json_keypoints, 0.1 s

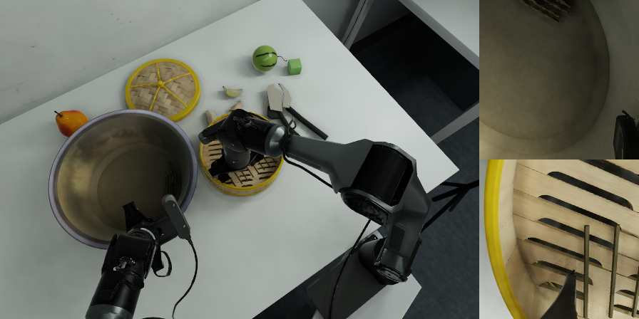R 354 -136 50, -2 -1 -100, -1 -100 1, 68. L 326 115 91, 33 -1 -94, -94 9 -33, 6. Camera 144 1 783, 29 -20 -94, -54 -84 1
{"right": {"points": [355.8, -134.9, 170.2, 354.3, -92.4, 49.8, 353.2, -180.0, 50.7]}, "left": {"points": [286.0, 116.7, 204.5, 314.2, 116.4, 87.2, 338.2, 114.0, 95.7]}}

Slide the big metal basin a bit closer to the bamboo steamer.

{"right": {"points": [355.8, -135.0, 170.4, 354.2, -92.4, 50.0, 353.3, -180.0, 50.9]}, "left": {"points": [286.8, 116.6, 204.7, 296.4, 118.0, 80.7, 357.5, 112.1, 102.5]}}
